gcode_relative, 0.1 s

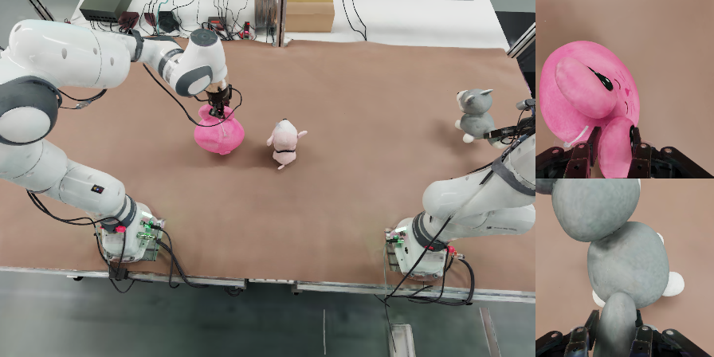R 385 -832 146, 32 27 -91, 29 -94 -18, 39. L 385 198 208, 10 -3 -99, 95 -30 11, 33. Camera -265 7 1064, 41 2 -91, 6 -100 1

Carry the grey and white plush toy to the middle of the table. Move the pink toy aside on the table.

T1 G91 G1 X3.9 Y12.6 Z0.2 A-0.2 B0.0 C2.0 S0.0
T2 G91 G1 X-12.4 Y-3.5 Z0.1 A0.0 B0.2 C-1.1 S0.1
